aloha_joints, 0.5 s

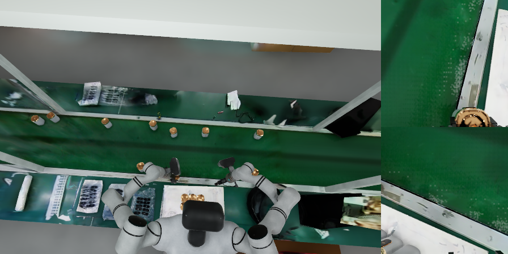R joints 38 84 -132 -89 -108 -72 201, 275 -160 111, -5 23 -97, 41 -89 -23, 63. L joints -25 -97 118 93 125 73 -147, 294 131 100, 10 -32 -94, -96 -29 0, 49. Camera 67 44 1385, 41 1 -91, 7 -100 2
[-0.428, -1.686, 2.061, 1.625, 2.184, 1.280, -2.571, 0.76, 0.665, 1.471, -2.298, -1.553, -1.884, -1.248, 3.510, 0.98]

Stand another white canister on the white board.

[-0.487, -1.865, 2.205, 1.727, 2.316, 1.370, -2.606, 0.57, 0.411, 1.233, -2.170, -1.445, -1.790, -1.115, 2.787, 1.00]
